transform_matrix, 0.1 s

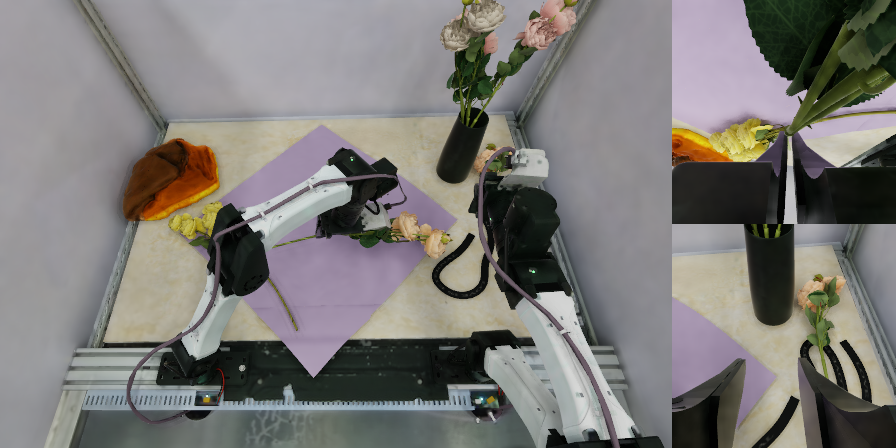R 313 -316 244, 97 -12 -20, -12 -99 0, 40. L 280 35 113, 9 19 -98, -98 -15 -12, 5. Camera -112 -20 851, 49 3 -87, 0 -100 -3
right matrix: 0.200 -0.121 0.972 0.313 -0.027 -0.993 -0.118 -0.316 0.979 -0.003 -0.202 0.244; gripper: 0.040
left matrix: 0.167 -0.982 0.089 0.280 -0.970 -0.148 0.191 0.035 -0.175 -0.118 -0.977 0.113; gripper: 0.005

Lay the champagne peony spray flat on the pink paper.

right matrix: 0.201 -0.120 0.972 0.313 -0.027 -0.993 -0.117 -0.316 0.979 -0.002 -0.203 0.244; gripper: 0.042
left matrix: -0.233 -0.939 0.252 0.312 -0.929 0.291 0.226 0.012 -0.286 -0.182 -0.941 0.109; gripper: 0.000
